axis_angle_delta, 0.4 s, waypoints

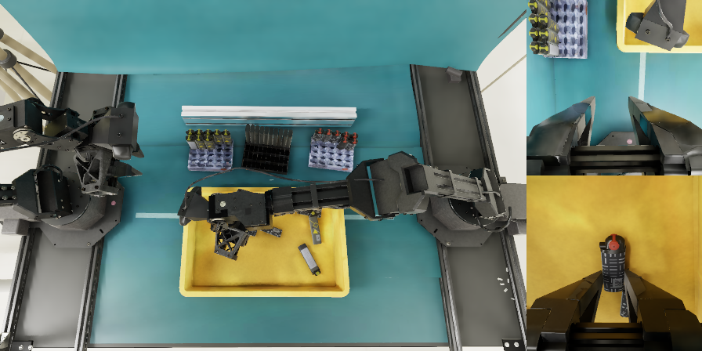R -59 55 16, -7 -21 -97, 94 -33 1, 19. L 43 260 213, 1 -41 -91, -100 -2 0, 31. Camera -158 24 806, 29 -1 -96, 0 -100 1

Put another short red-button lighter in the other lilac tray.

right position: -3.3 -4.1 2.0; rotation: 0.99 -0.04 0.16 1.1; gripper: 0.5
left position: 0.0 0.0 0.0; rotation: 0.14 0.53 0.84 0.1; gripper: 3.2
